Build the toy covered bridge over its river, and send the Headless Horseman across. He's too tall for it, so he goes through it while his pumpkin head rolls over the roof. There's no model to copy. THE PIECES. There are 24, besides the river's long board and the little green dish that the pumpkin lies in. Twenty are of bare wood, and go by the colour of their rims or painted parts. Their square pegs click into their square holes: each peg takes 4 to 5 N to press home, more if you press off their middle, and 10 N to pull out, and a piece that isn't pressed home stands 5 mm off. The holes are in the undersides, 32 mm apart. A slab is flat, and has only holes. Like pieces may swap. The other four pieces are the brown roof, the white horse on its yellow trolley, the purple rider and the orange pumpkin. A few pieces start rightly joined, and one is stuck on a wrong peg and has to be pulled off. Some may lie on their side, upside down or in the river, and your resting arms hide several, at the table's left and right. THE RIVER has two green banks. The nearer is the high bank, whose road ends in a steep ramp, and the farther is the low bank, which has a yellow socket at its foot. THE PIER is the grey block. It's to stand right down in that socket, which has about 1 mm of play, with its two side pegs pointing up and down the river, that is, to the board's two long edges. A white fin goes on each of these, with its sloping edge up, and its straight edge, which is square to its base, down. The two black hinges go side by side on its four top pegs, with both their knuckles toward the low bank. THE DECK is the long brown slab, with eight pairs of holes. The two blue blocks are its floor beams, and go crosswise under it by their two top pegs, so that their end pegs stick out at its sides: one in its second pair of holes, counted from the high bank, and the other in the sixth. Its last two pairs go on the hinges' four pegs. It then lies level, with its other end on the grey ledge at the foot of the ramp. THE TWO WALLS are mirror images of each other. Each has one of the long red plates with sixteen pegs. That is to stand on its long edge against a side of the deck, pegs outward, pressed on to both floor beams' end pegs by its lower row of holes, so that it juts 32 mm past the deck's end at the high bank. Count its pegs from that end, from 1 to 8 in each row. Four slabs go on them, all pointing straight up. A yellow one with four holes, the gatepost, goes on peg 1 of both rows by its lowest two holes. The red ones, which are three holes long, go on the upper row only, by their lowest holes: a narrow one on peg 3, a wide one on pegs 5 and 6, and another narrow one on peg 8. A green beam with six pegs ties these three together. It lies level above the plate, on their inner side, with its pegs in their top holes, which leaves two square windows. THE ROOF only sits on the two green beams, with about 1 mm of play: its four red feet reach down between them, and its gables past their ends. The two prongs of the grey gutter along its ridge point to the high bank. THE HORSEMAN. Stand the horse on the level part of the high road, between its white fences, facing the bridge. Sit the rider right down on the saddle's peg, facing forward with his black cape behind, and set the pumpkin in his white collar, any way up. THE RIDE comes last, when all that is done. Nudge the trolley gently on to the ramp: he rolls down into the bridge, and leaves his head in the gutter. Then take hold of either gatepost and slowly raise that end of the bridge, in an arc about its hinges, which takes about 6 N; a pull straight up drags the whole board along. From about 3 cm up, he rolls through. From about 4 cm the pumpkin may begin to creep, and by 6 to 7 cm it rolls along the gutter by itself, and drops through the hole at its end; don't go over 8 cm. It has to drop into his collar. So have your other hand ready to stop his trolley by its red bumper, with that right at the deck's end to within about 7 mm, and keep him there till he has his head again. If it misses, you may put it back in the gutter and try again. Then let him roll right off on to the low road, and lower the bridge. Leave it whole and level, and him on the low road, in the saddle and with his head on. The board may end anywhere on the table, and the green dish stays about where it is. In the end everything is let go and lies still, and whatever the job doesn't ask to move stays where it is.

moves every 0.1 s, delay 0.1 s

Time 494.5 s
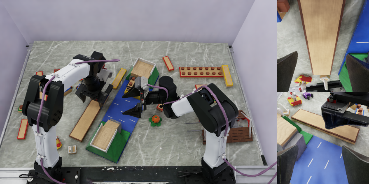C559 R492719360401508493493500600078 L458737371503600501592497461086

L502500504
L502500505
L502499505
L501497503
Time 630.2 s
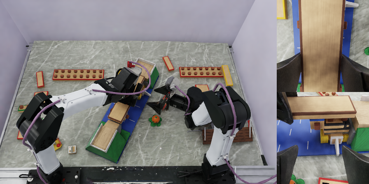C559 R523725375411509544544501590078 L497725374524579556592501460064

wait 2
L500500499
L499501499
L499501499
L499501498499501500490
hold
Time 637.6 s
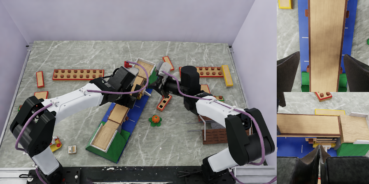C559 R519708380417534545542485589000 L491718368522581554592501461078

R499500499500496481500 L457478491497492501500
R498498500501495480500 L452486492496491502500
R497496501502495480500 L450490490495491502500
R495499502502494480500 L449493487494491502500
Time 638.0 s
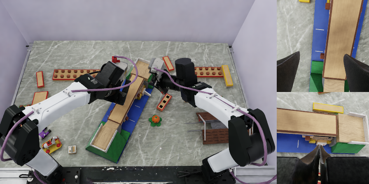C559 R518704381422545543535476590000 L479712367516582555595502470078

R496506502501493479500 L450493486494492501500
R497509502500493480500 L452494486493493501500
R497509502500492480500 L453494485493494500500
R497507501500491480500 L453495484493495500500
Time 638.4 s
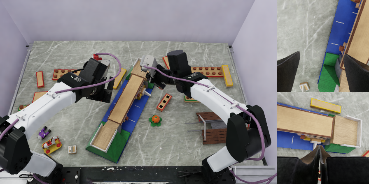C559 R516703383428557540525468591000 L464709366509584554598501482078

R496506501500490481500 L455496483493496500500
R496507501500490481500 L455495483493496500500
R497509500500489480500 L456495484494496499500
R497509499500489481500 L457495484494497499500
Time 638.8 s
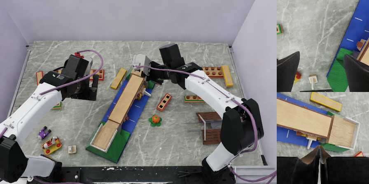C559 R514703385434567535512463592000 L449706364504586552600500492078

R496509499500489481500 L457495484494497499500
R497510499500488481500 L458495485494497499500
R497509500500488482500 L462495486494497498500
R497511500499486480500 L462492489496496498500
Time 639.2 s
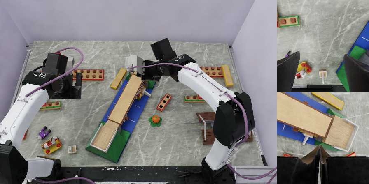C559 R512704386442576530497461592000 L434705361499588548600500503078

R497512500499485479500 L462488492499494497500
R498511498499487482500 L473486495501497498500
R498514496498486481500 L487486497
R499516496498485480500 L500488499502504498500
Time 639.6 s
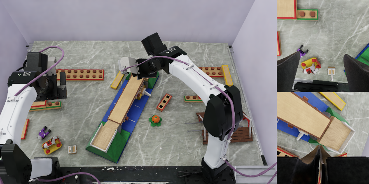C559 R511705388451584525480461590000 L422705360494589545599500514078

R496516500498482478500 L505490499501505498500
R496519499497480477500 L504490499501504498500
R498522497496479476500 L504490499502504498500
R501523496496478476500 L504491499502504498500
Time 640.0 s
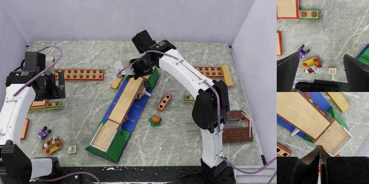C559 R507708391462591519459465585000 L423704359495589545599499512078

R500523496496479478500 L503493499501503499500
R500521497496481480500 L502494500
R500518496496484484500 L501497500
R501516494496488488500
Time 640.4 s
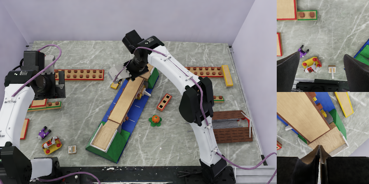C559 R505713394474596514441473576000 L424702360497588547600498509078

R503515491496492491500
R502514492497494493500
R499514494497495494500
R498516494497496494500
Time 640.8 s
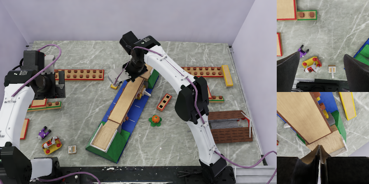C559 R506715394478597512436476573000 L424702359497589546600498509078

R497518495497496495500
R498514494497497495500
R498510494498497496500
R499508495498498497500
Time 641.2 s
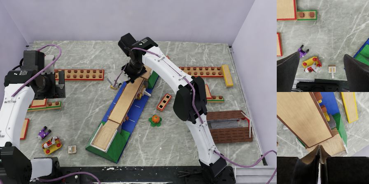C559 R505718394480597511434478572000 L424702359497589546600498509078

R499508494498498497500
R499508495497498497500
R499508495497498497500
R499507495498498497500
R501505494498499498500
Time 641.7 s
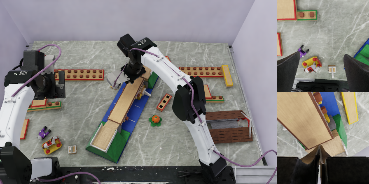C559 R504720394481598510433480571000 L424702359497589546600498509078

R502501496
R503500497
R503500498
R503500498
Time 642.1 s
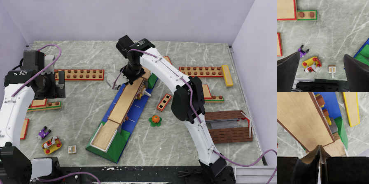C559 R504720393482598509432481571000 L424702359497589546600498509078

R502500499
hold
R501497501
R500497501
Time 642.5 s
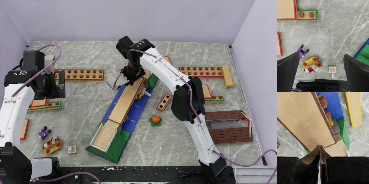C559 R505721392483598508432483571000 L424702359498589546600498509078

R500497500
R500497500
R500497500
R500497500
R499497500
R499497500
R499496501
R499496501
R499496501
R499496500
R499500500
R499503499
R499507499
R499508500
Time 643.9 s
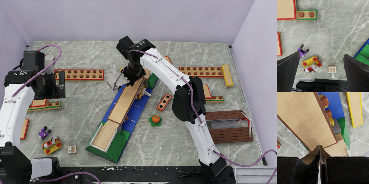C559 R505721391483598508432483571000 L424703359498589546600498509078

R498509502
R497509503
R497506504
R497503504
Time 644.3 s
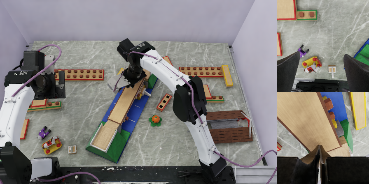C559 R506724391483598507432483571000 L424702359498589546600498509078

R497501503
R498501502
R498501502
R498501502
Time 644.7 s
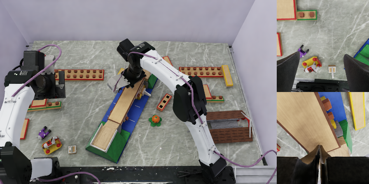C559 R505723391483598508432482571000 L424702359498589546600498509078

R499501501
hold
hold
hold
